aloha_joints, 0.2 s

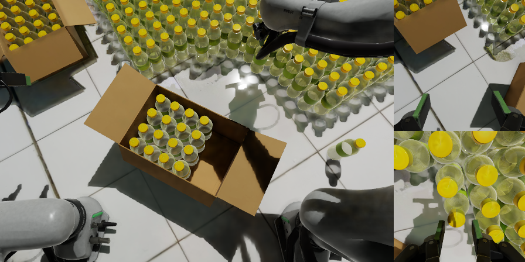R joints -31 23 48 -109 -20 122 8, 598 -258 192, -1 -1 -100, 32 -95 0, 45. L joints 6 -62 7 -161 1 125 10, 343 445 370, 44 -2 -90, 3 -100 4, 90. Camera 57 -47 925, 28 3 -96, 2 -100 -3
[0.100, -1.077, 0.126, -2.811, 0.012, 2.185, 0.173, 0.99, -0.546, 0.394, 0.834, -1.895, -0.344, 2.130, 0.146, 0.50]

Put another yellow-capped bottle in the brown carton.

[0.100, -1.077, 0.126, -2.811, 0.012, 2.185, 0.173, 0.99, -0.528, 0.425, 0.810, -1.926, -0.371, 2.188, 0.175, 0.50]
